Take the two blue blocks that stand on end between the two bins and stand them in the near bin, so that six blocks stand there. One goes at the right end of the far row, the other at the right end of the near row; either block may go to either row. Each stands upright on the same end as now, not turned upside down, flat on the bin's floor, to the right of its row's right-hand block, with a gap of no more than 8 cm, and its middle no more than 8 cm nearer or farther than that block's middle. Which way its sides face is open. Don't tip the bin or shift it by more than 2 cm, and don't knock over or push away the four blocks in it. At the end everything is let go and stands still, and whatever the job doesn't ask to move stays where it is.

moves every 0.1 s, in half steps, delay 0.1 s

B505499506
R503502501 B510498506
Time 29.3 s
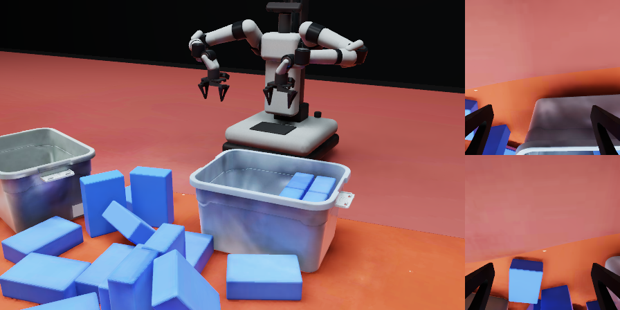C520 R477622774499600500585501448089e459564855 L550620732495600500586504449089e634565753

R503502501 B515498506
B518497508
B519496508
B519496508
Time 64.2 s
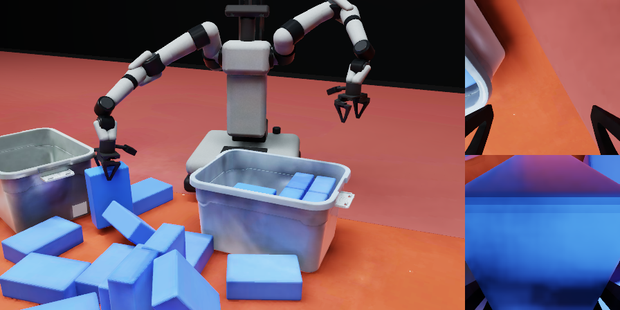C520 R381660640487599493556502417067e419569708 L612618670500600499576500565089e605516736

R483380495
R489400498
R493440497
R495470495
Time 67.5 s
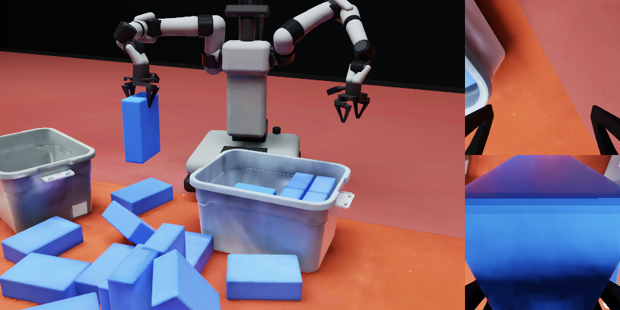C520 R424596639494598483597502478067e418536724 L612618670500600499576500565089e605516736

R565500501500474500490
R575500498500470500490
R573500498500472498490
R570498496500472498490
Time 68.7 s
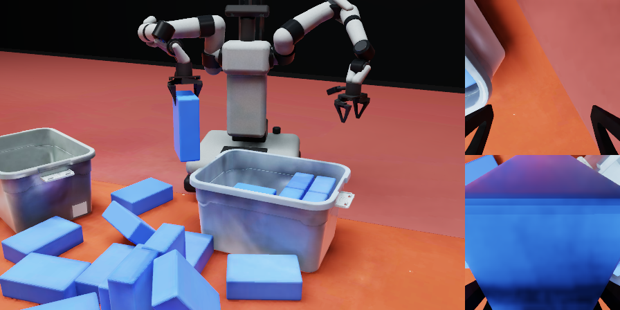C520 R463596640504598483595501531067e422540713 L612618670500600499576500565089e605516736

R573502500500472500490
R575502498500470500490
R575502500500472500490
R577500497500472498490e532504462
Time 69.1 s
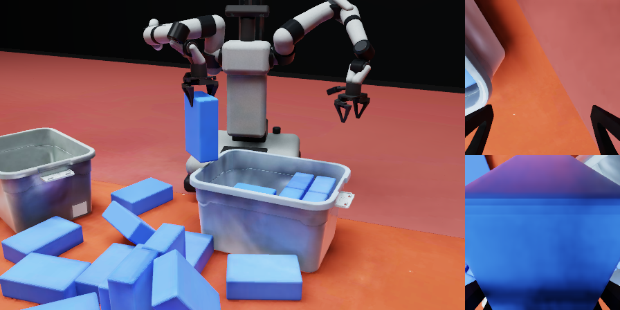C520 R477596640507599485587501549067e427542705 L612618670500600499576500565089e605516736

R573500498500472498490
R575498500500472500490
R575504502500474500490
R575506498500474500490
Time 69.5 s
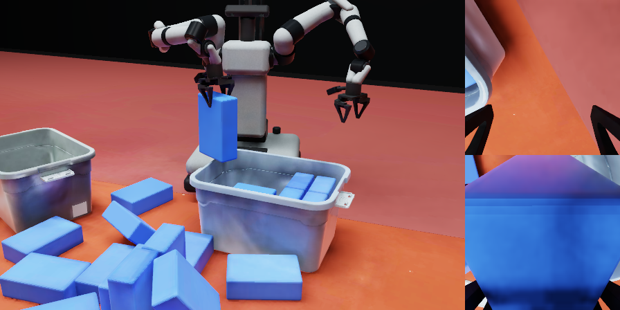C520 R491596641510599486577501564067e433543698 L612618670500600499576500565089e605516736

R579506499500472500490
R579510497500474498490
R579516501502474498490
R577518501502474500490
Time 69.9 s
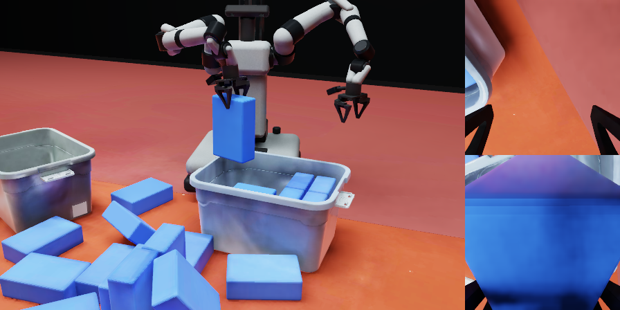C520 R505598640513598487564501577067e441545691 L612618670500600499576500565089e605516736

R553512503502482500490
R549518502500484500490
R553530499500482500490
R570540505502476500490
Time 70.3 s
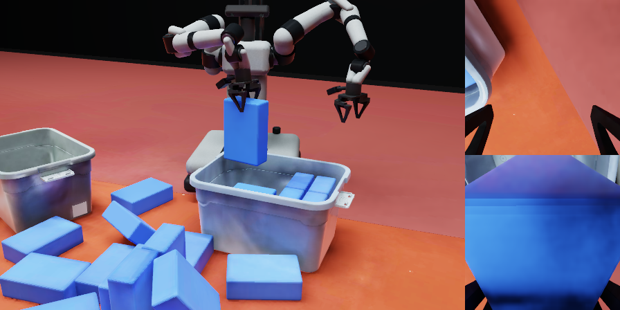C520 R516601639513598487554504584067e449547686 L612618670500600499576500565089e605516736

R552530510504484499490
R539538506502490500490
R536554500502492498490
R545568501504490497490e528532487
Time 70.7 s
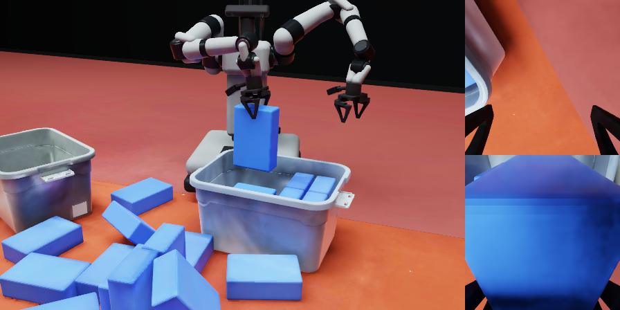C520 R524609640514598489545504589067e455552683 L612618670500600499576500565089e605516736

R532546507506492497490e522498496
R518542501
R512548488
R510574496e512512498
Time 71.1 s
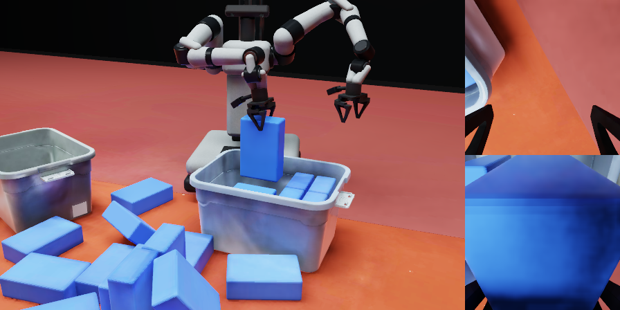C520 R528619641515599491542502591067e458555682 L612618670500600499576500565089e605516736

R509556503e512494500
R506548499
R511548490
R506574497
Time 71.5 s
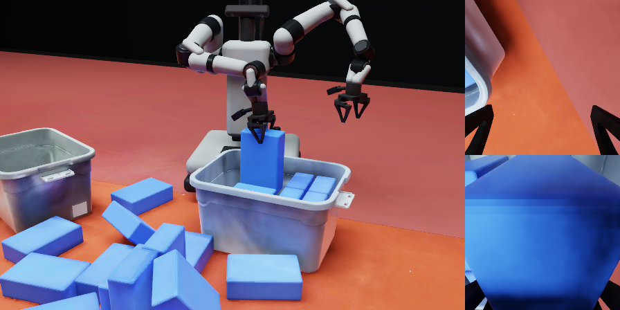C520 R529631640514598490542503591067e459558681 L612618670500600499576500565089e605516736

R503558508e510518498
R507552503e512514498
R510556498
R510570496
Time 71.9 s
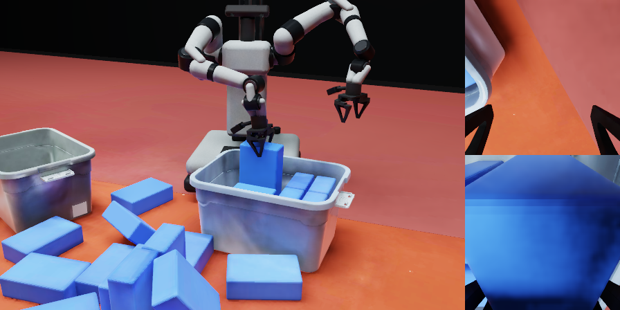C520 R528643639514599490542503591067e460562681 L612618670500600499576500565089e605516736

R507556507
R507554507
R510560500
R508566499e526520498
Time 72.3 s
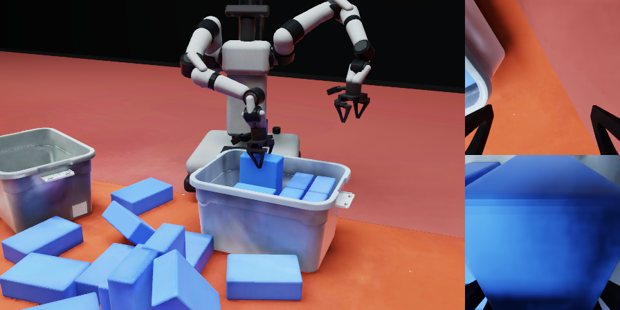C520 R528654639514598490542503591067e463567681 L612618670500600499576500565089e605516736

R508558509e524510498
R511538504
R516528499
R511530502
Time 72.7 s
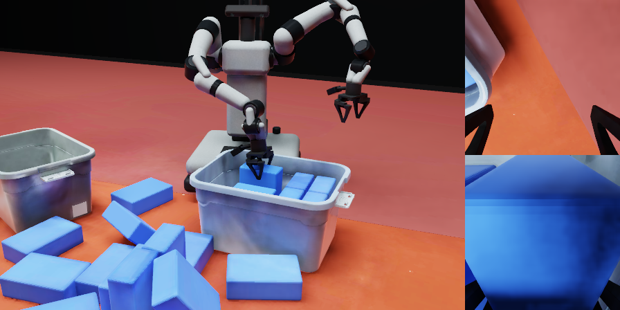C520 R528663640514599491542502591067e466570681 L612618670500600499576500565089e605516736

R507532505e520502499
R507524503e522496498
R511510502
R511504494
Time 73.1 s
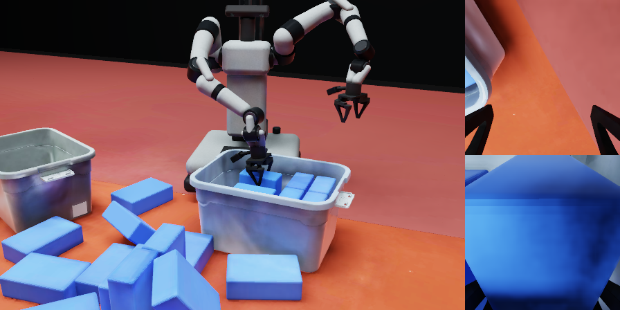C520 R528669641514599492542501591067e469571681 L612618670500600499576500565089e605516736

R508510499
R506514501
R508516501e516498499
R507514503e518496499
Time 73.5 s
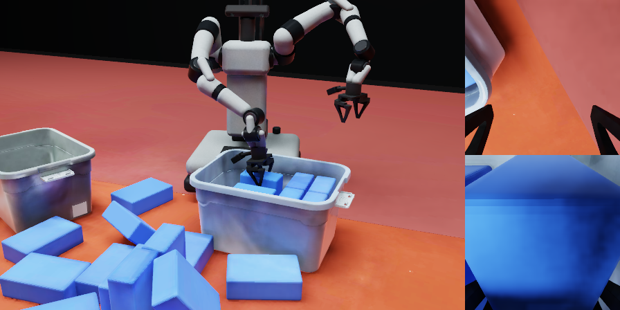C520 R528670640514599491542502591067e469571681 L612618670500600499576500565089e605516736

R509508503
R507508505
R507508505
R505508505
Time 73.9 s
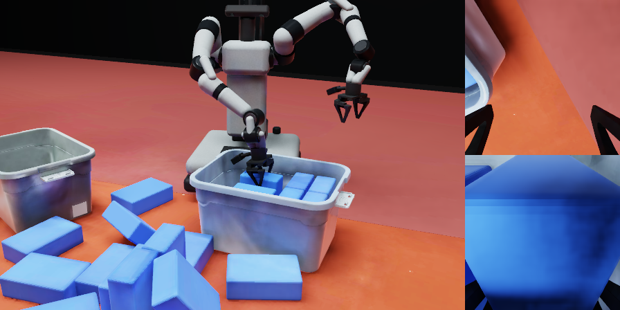C520 R528670640514599492542502591067e471570681 L612618670500600499576500565089e604516736

R505508505
R505508505
R505508505
R505508505
R505508505500500500524
R505508505500500500524
R505508505500500498522
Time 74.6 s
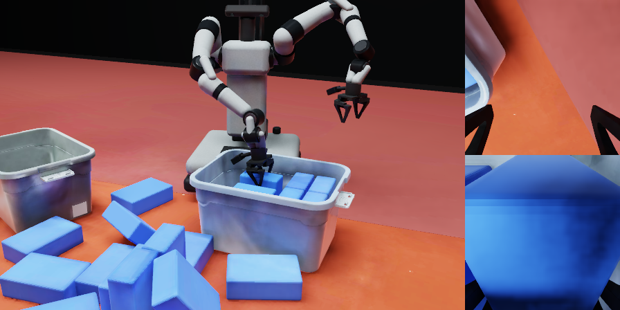C520 R528671640514599491542502591086e471570681 L612618670500600499576500565089e604516736

R507506505502500498505
R503504504
hold
hold
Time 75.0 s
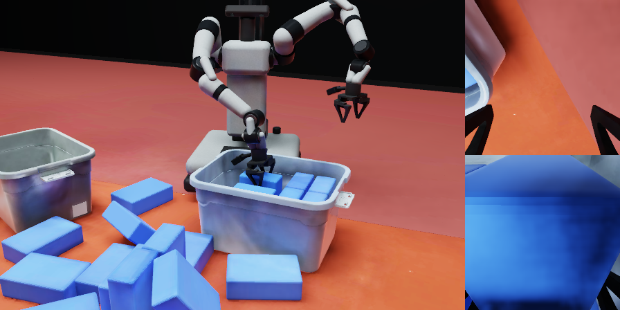C520 R529671640515599491543502590089e471570681 L612618670500600499576500565089e604516736

R500474502
R500448502
R498408498
R493382485
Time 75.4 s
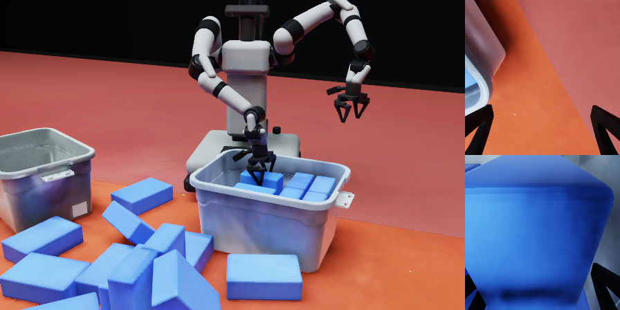C520 R530664643516599494542499591089e469565681 L612618670500600499576500565089e604516736

R491372485
R490374489
R490394491
R492412491
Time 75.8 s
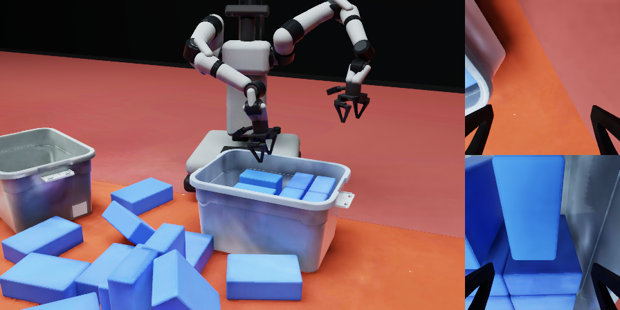C520 R529641641515599492542501591089e466552682 L612618670500600499576500565089e604516736

R495452497e488482504
R498478498e490498502
R496496501
R494500499
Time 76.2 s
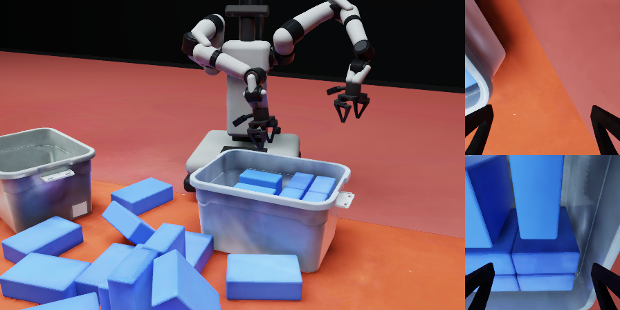C520 R530634640516598492543501590089e464548683 L612618670500600499576500565089e604516736

R496500499
hold
hold
hold
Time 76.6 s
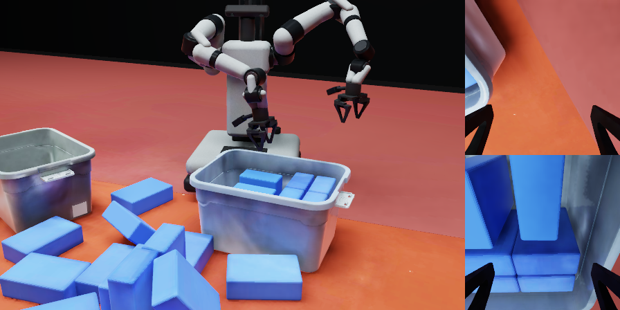C520 R529634640515598492543501590089e464548683 L612618670500600499576500565089e604516736

hold
hold
hold
hold
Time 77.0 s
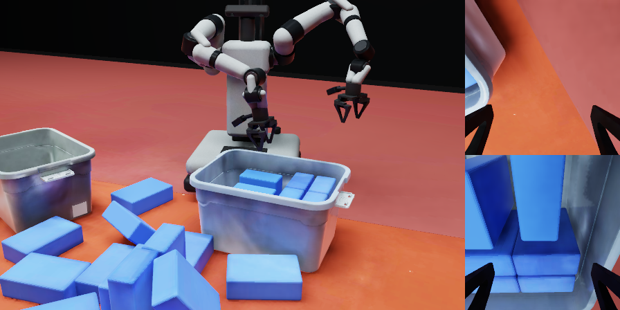C520 R529634640515599492543501590089e464548683 L612618670500600499576500565089e604516736

hold
hold
hold
hold
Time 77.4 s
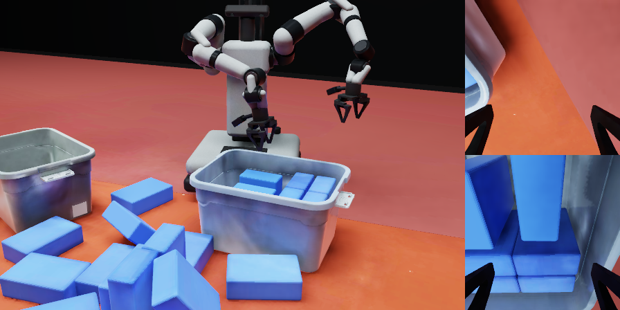C520 R529634640515599492543501590089e464548683 L612618670500600499576500565089e604516736

hold
hold
hold
hold
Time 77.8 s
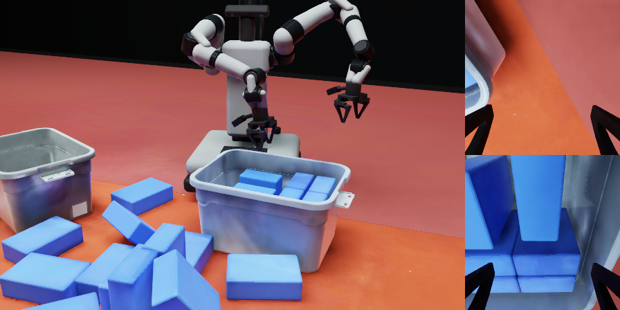C520 R529634640515599492543501591089e464548683 L612618670500600499576500565089e604516736

done
